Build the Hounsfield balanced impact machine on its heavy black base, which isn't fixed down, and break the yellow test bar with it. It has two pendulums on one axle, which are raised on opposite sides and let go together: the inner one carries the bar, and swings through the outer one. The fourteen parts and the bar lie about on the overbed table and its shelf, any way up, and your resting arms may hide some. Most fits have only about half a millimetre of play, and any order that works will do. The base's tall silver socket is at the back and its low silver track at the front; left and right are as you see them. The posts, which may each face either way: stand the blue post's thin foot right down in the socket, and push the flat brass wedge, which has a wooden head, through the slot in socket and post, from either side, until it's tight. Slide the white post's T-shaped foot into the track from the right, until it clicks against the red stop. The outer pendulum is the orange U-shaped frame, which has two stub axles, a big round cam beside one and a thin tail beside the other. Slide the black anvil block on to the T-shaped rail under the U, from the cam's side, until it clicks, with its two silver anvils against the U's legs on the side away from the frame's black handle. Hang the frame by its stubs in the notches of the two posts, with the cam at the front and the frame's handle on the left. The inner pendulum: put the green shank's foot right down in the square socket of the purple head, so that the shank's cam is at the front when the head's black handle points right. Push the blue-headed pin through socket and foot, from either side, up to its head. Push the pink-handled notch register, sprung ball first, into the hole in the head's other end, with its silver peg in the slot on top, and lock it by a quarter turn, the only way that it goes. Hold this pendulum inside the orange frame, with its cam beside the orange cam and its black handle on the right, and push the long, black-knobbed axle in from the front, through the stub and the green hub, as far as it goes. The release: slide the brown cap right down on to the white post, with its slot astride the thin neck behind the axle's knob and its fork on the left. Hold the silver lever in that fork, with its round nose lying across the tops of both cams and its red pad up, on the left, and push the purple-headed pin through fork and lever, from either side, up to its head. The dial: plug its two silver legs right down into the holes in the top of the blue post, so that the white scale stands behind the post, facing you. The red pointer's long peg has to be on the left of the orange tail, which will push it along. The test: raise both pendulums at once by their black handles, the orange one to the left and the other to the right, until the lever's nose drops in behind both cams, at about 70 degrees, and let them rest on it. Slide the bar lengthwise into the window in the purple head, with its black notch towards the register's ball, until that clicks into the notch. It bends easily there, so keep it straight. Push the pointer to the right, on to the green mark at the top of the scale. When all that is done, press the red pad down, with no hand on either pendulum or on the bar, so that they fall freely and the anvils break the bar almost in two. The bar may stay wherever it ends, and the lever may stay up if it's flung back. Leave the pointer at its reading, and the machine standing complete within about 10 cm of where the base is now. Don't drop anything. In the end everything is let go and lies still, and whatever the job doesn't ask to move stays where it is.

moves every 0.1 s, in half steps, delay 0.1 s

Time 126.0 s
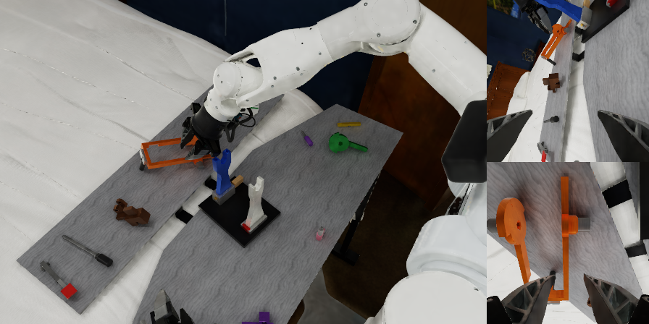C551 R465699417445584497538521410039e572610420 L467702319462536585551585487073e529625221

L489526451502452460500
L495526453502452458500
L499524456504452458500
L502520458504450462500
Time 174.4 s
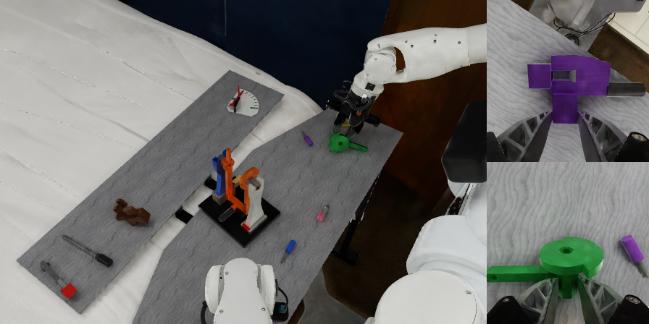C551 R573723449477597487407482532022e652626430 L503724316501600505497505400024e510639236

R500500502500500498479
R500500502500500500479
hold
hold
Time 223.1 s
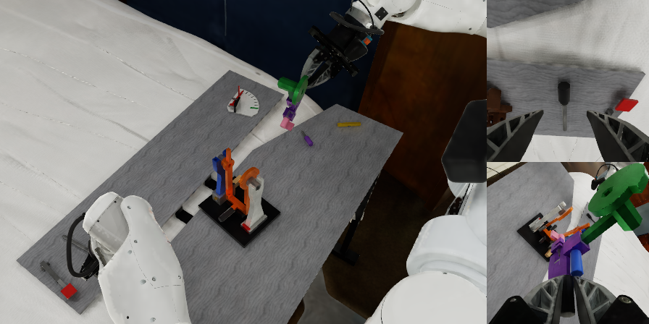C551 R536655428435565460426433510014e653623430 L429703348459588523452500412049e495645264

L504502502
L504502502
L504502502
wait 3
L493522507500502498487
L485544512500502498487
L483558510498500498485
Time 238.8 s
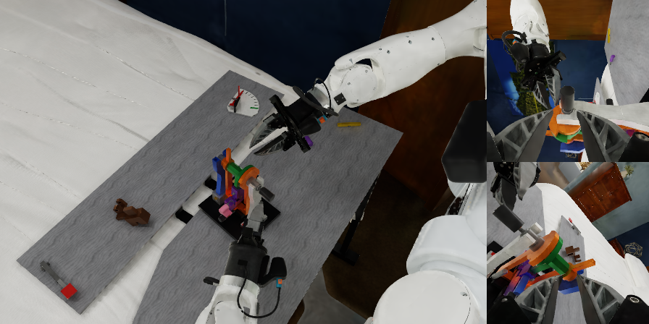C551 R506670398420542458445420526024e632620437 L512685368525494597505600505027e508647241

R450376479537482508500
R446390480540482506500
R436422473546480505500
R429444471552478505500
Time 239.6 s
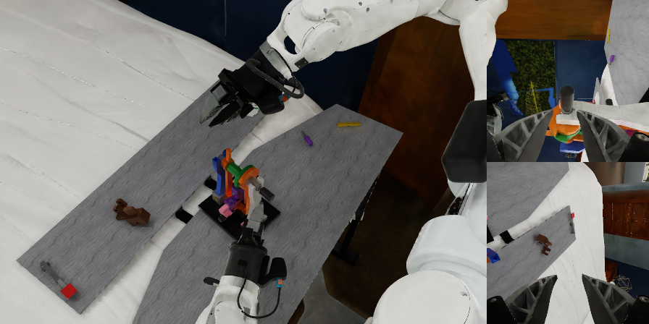C551 R481646390428564472452426452038e602598431 L512685368525494597505600505027e508647241

R422494462558472504500
R423500462558474504500
R431528465552476501500
R437550465548478501500
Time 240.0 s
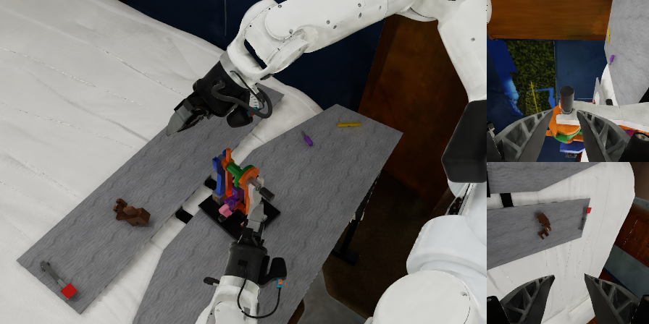C551 R467646385430570485464448423041e586593422 L512685368525494597505600505027e508647241

R447586470542480500500
R453608471538482500500
R458626476532484499500
R460630474530484499500
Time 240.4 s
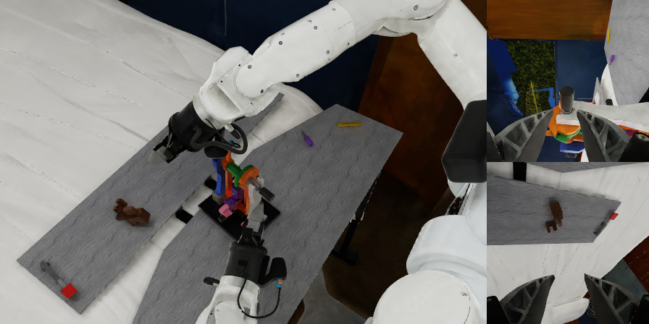C551 R455665380430571499477476406041e570596410 L512685368525494597505600505027e508647241

R464634476528486499500
R466632474528486499500
R474614479522488498500
R480592480516492498500
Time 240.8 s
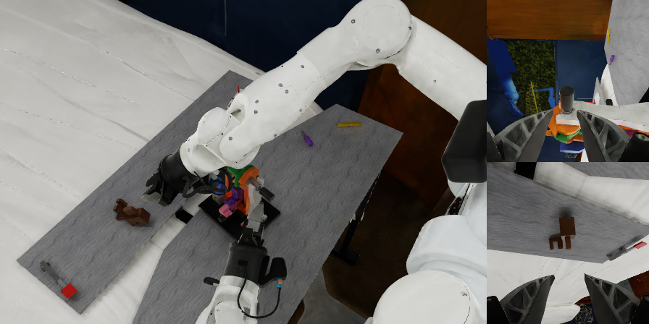C551 R448690377430571507486496401041e558606402 L512685368525494597505600505027e508647241

R489548489508496499500
R497518490
hold
hold
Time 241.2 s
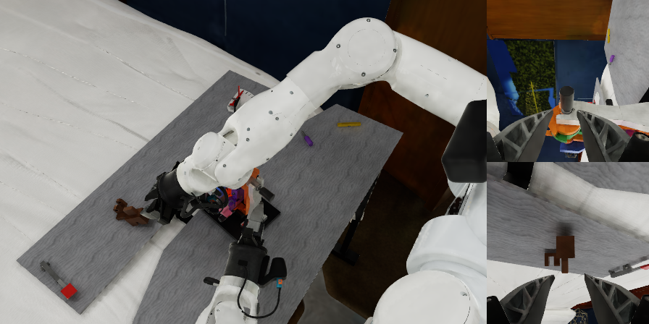C551 R446696376430571509487499401041e555612398 L512685368525494597505600505027e508647241

hold
hold
R486514503502500500487
R471528507502500502487
R465540504500500500486
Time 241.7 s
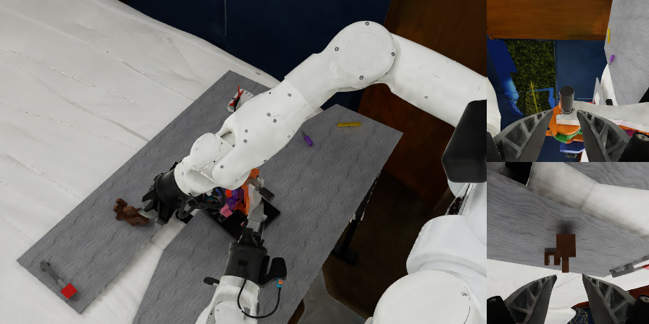C551 R443698377429570509487500401029e553615396 L512685368525494597505600505027e508647241

R467542505500500500492
R474532501
R482528498
R490514497
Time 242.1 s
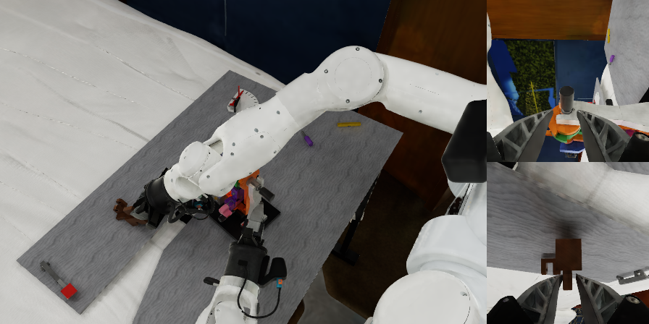C551 R437704378429570509487500401022e551622392 L512685368525494597505600505027e508647241

R498506498
hold
hold
R500500500500500500479
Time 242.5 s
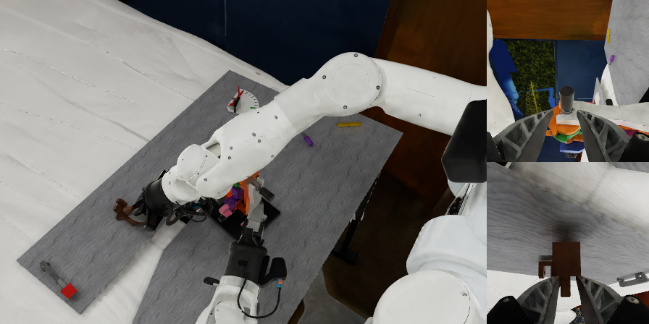C551 R437705378429570509487500401022e550623391 L512685368525494597505600505027e508647241

R500500500500500500479
R500500500500500500491
R500500500500500500491
R500500500500500500491
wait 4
R500480502 L488496481
R500462502 L474490463
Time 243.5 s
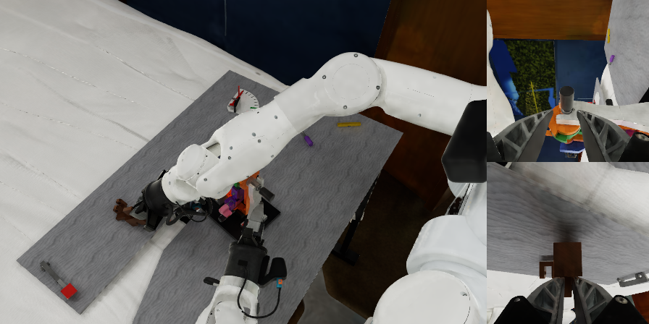C551 R438705377430571509488500401010e551621392 L512685366525493597506600505027e509646240

R498426518500492504491 L461486450
R501404532497486508491 L456480443
R503384551497484514491 L459482452
R509378553496482516491 L468486462
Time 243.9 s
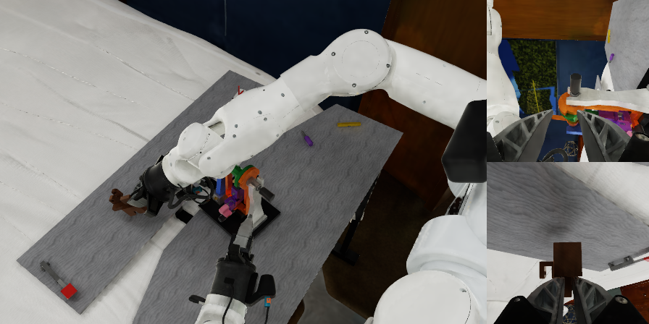C551 R438689380426568500498498400010e556612399 L504682355525494597506600505027e511641236

R527384551496478518491 L484492482
R542390545494474519491 L492498495
R569408537492470519491
R585420533494468521491 L498498502
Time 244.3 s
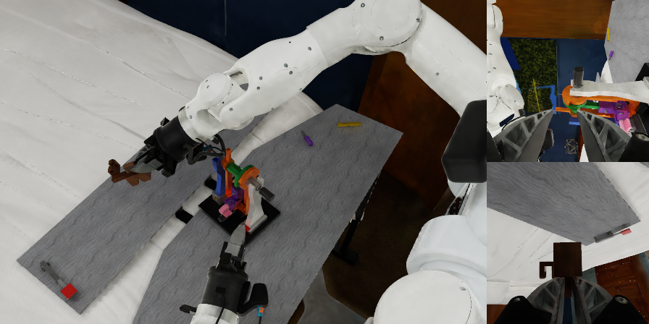C551 R447669386420558481520494402010e569600412 L502682353525494597506600505027e512639234

R602432525492468521491 L498498502
R608434521492468521491
R611444517492468521491
R609452515492468519491
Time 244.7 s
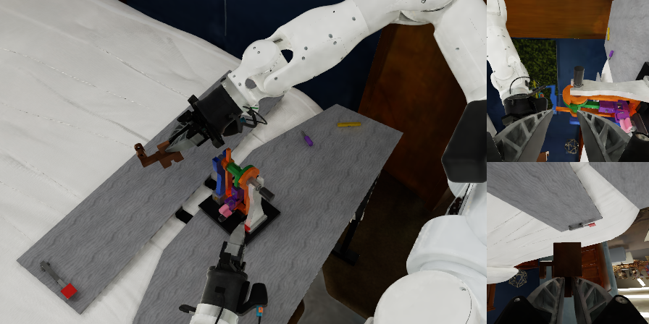C551 R469657387421544457546495411010e589595424 L502681353525494597505600505027e512639234

R610476503492472517491
R609490497492476517491
R612514483493478513491
R611526481493482513491
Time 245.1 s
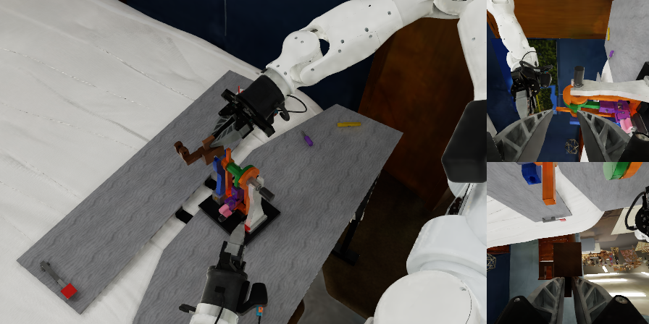C551 R491656385428534440563498423010e605597431 L502681353525494597505600505027e512639234

R597536478493484511491
R582540480495488508491
R554538487496492504491
R531532493496496504491
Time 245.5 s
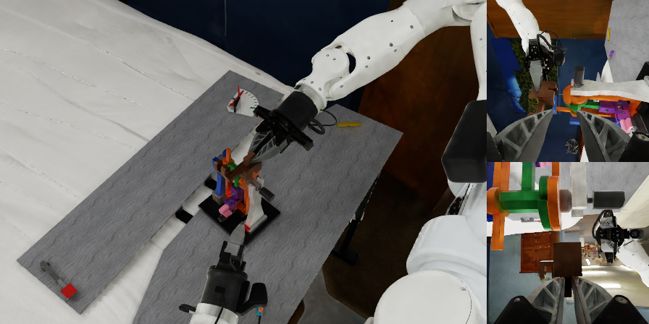C551 R508664381433528431571499430010e615602435 L502681353525494597505600505027e512639234

R512518499
R504506500
hold
hold
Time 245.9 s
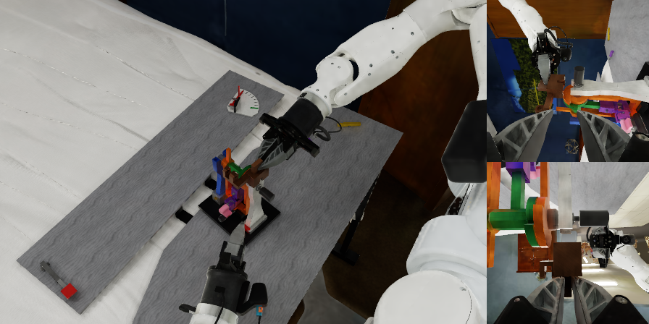C551 R510667380433526431572499430010e615604435 L502681353525494597505600505027e512639234

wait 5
R500508500
R500516498
R502520498
R502518498
R500512500
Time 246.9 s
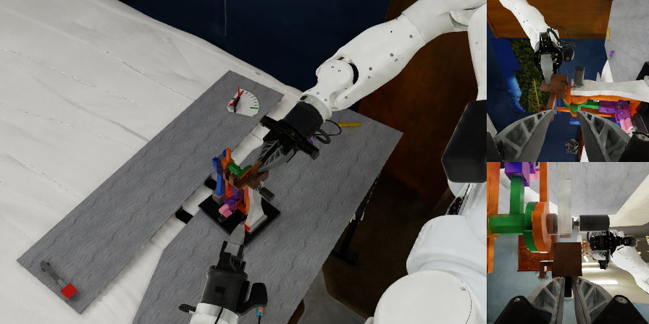C551 R510669380432526431571500430010e614605436 L502681353525494597505600505027e512639234

R500512500
R500514500
R500516498
R500512498
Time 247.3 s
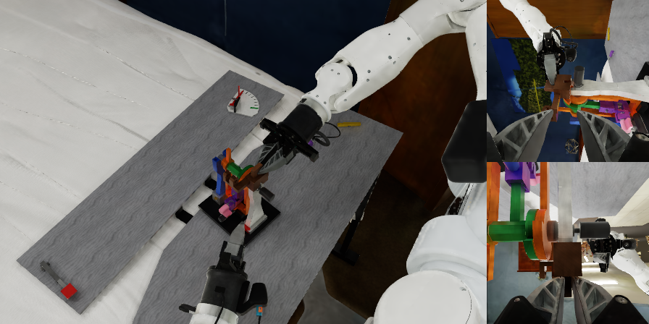C551 R510671380432525431571500430010e613605436 L502681353525494597505600505027e512639234

R502510500
R502510500
R502510498
R502508498
R502508500
R502510500
R502508500
R502508498
R502508498
R502508500
R502508500
R502508500
R502508500
R502500500498500500491
R502492500
R502492500
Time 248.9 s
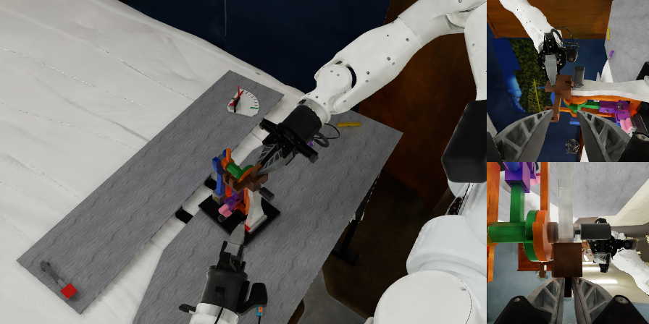C551 R510671380433525431572499430010e613606436 L502681353525494597505600505027e512639234

R500492500
R500496500
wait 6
R500504500
R500510500498500502491
R500514502
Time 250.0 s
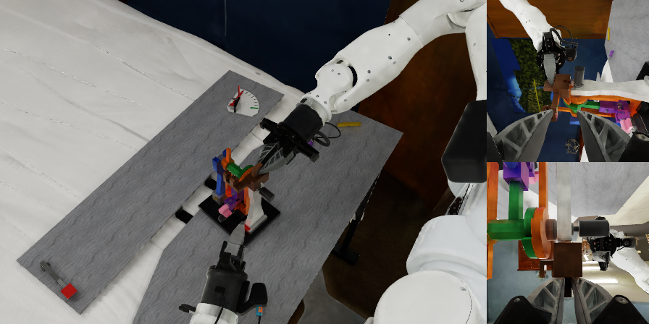C551 R510670380432524431571499430010e613606436 L502681353525494597505600505027e512639234

R500514500
R500506498
hold
hold
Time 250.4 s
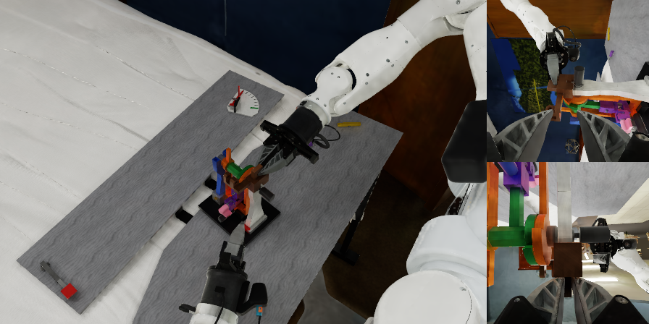C551 R510672381432524431571499430010e613607436 L502681353525494597505600505027e512639234

hold
R500510498
R500516498
R500518500
R500512500
R500510500
